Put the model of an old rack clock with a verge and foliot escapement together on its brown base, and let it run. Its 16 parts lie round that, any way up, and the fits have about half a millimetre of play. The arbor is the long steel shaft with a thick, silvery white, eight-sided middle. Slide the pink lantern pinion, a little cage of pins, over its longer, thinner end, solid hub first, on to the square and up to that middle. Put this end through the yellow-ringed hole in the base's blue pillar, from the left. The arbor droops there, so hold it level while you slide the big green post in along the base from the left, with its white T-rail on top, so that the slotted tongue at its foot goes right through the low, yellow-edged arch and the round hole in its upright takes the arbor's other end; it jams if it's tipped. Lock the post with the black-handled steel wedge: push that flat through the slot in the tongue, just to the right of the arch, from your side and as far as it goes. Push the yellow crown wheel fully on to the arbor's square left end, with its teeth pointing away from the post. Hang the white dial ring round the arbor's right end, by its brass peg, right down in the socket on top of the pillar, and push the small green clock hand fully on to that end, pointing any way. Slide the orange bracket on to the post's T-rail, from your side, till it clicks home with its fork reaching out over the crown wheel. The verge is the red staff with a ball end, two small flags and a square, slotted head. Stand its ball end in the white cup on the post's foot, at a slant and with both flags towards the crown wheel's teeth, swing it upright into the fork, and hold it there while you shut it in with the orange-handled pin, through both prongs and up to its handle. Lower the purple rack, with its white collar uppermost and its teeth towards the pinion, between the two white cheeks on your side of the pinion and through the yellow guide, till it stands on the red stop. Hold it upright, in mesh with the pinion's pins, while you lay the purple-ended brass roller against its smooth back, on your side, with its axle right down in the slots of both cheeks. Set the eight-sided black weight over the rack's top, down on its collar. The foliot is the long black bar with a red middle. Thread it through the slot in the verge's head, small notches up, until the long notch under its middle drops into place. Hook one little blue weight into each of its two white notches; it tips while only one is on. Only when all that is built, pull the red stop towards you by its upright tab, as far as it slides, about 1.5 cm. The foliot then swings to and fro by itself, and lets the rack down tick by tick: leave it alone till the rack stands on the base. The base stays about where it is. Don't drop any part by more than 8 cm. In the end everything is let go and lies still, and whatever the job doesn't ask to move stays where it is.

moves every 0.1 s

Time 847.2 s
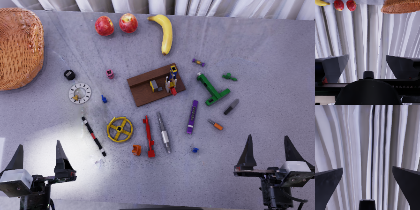C570 R569628276503500600400497503084 L432630274486501599401499487084

R500500502491501507500
R500501504482501514500
R502496512475503520500
R502493518470505522500
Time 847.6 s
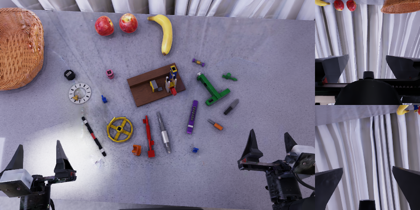C570 R570626280503525597402482508084 L432630274486501599401499487084

R501493530468507522500
R501498537467509522500
R501510545467512521493
R501517549467514520493
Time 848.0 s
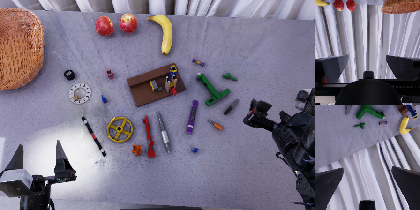C570 R570625296502564577411466531080 L432630274486501599401499487084

R501529550469515517483
R501536548470515514487
R501546542472515511480
R500550537474515510486
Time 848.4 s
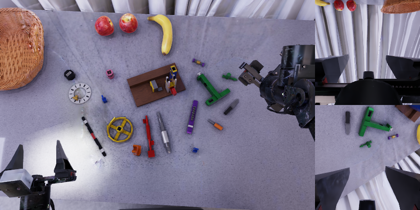C570 R569638316501588548424469558057 L432630274486501599401499487084

R500556530475515508480
R500560526476514506487
R500564518477514504489
R500565514478513503495
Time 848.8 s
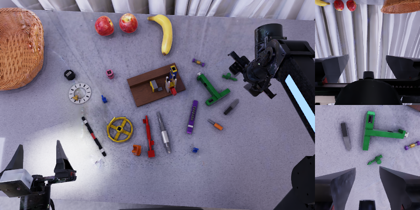C570 R569660327501598521437484576038 L432630274486501599401499487084

R500561508480512502500
R500558504483510501500
R500547501487506500500
R501539501491503500500
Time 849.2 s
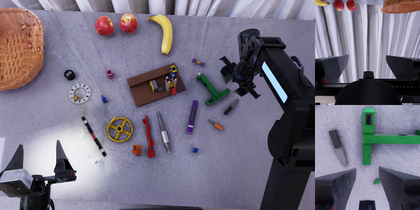C570 R568677330500600505445496583037 L432630274486501599401499486084

R501523498495502500500
R501511496497501500500
R501505497
R501504497
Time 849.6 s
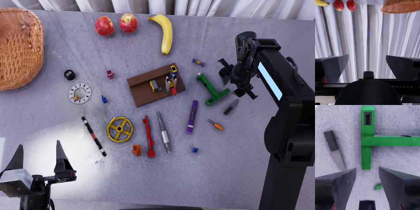C570 R568682331500600503445498584037 L432630274486501599401499486084

R501504497
R501505496
R501504496
R501504496
R501502498
hold
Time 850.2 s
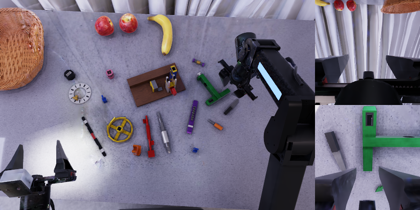C570 R568683330500600501446499584037 L432630274486501599401499486084

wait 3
R501503503501500499500
R501507505502500499500
R500510505
R500511503
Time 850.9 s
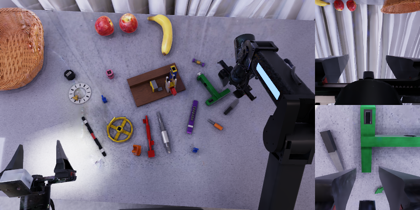C570 R568685331501600502446498584037 L432630274486501599401499486084

R500510501
R500509500
R500506500500500500500
R500505499
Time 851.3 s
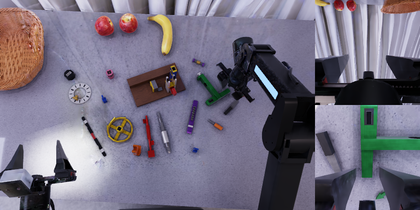C570 R568688330500600502446499584037 L432630274486501599401499486084

R500503499499500500488
R500501500500500500488
R500499501500500500494
hold
